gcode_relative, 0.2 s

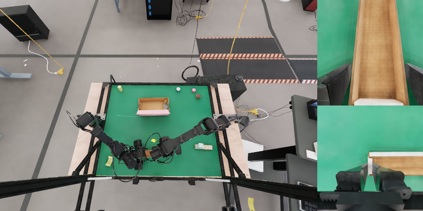R -203 -48 33, -1 0 -100, -9 100 0, 8. L -216 90 11, 8 -70 -71, -99 -10 -1, 62. Camera -302 -5 1027, 41 1 -91, 1 -100 -1

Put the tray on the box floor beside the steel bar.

T1 G91 G1 X-0.2 Y0.2 Z10.5 A0.0 B0.0 C0.0 S0.0
T2 G91 G1 X0.2 Y0.3 Z9.2 A0.0 B0.0 C0.0 S62.1
